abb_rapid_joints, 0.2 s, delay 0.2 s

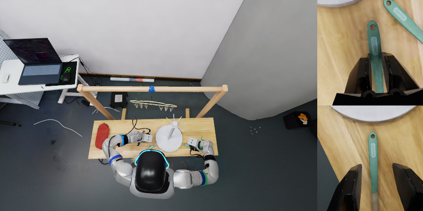R joints -15 -59 20 18 3 1 64, 200 -261 54, 12 40 -91, 96 -30 -1, 39. L joints -69 53 -91 -5 -31 35 -30, 219 84 43, -3 -31 -95, -100 9 0, 15. Camera 62 -15 1161, 37 1 -93, 5 -100 1
T_ROB_R: MoveAbsJ [-14.8,-59.5,19.9,18.0,2.6,1.3,64.0], vmax, fine, tool0;
T_ROB_R: g_MoveTo 38.9;
T_ROB_L: MoveAbsJ [-69.4,52.8,-90.9,-5.5,-31.1,35.5,-30.4], vmax, fine, tool0;
T_ROB_L: g_MoveTo 14.6;

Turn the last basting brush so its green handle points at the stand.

T_ROB_R: g_MoveTo 39.2;
T_ROB_L: MoveAbsJ [-63.2,45.1,-84.1,0.6,-39.5,43.5,-19.3], vmax, fine, tool0;
T_ROB_L: g_MoveTo 0.0;
